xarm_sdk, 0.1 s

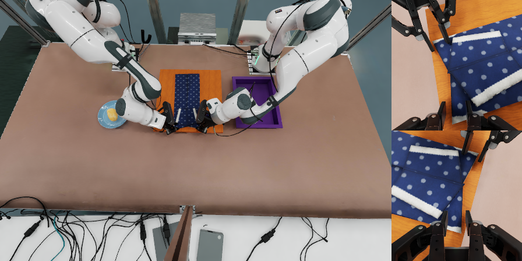R 532 -92 94, -8 53 -85, 95 29 9, 32. L 527 40 95, -3 -52 -85, -97 22 -11, 32. Camera 838 29 932, -32 -1 -95, -2 100 0
right.set_servo_cartesian([532.4, -91.5, 94.0, 173.9, -31.6, 110.3])
right.set_gripper_position(307)
left.set_servo_cartesian([527.4, 40.0, 95.3, -172.8, -30.8, -106.7])
left.set_gripper_position(309)

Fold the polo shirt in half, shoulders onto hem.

right.set_servo_cartesian([535.2, -87.5, 84.6, 173.5, -30.8, 109.2])
right.set_gripper_position(305)
left.set_servo_cartesian([531.3, 33.6, 84.7, -173.3, -31.0, -104.9])
